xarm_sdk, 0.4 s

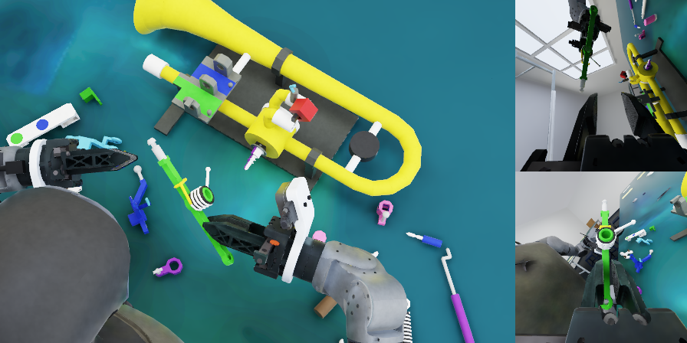R 189 -40 194, -3 100 -4, 71 0 -70, 10. L 223 98 181, 44 -89 11, 38 7 -92, 34. Camera 6 -175 949, 33 14 -93, 40 -92 0
right.set_servo_cartesian([189.0, -39.6, 194.4, -93.0, -45.2, 4.0])
right.set_gripper_position(101)
left.set_servo_cartesian([223.3, 98.1, 181.4, -83.2, 21.7, -151.4])
left.set_gripper_position(350)

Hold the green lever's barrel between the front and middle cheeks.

right.set_servo_cartesian([188.9, -39.6, 194.2, -92.9, -45.2, 4.1])
right.set_gripper_position(0)
left.set_servo_cartesian([219.8, 82.5, 204.7, -82.5, 36.4, -162.6])
left.set_gripper_position(344)
